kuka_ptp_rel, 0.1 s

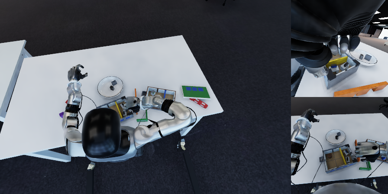R joints -98 -94 111 -36 -15 -26 2, 194 -81 107, 4 6 -100, -29 -96 -7, 30, tips -12 -75 134, -13 -118 132, 0 -81 80, 14 -82 76, 29 -85 72. L joints -40 33 -14 14 22 29 -7, 468 175 180, 64 -48 -60, 77 43 48, 33, tips -7 70 135, -10 116 133, 0 80 79, 14 84 74, 31 84 74. Camera -142 -125 831, 50 -6 -87, -14 -99 0

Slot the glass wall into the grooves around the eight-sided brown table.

R: PTP_REL {A1 0.49, A2 -1.02, A3 0.31, A4 1.90, A5 -3.00, A6 -3.17, A7 -2.37}
R: GRIP(28.0)
L: GRIP(37.2)
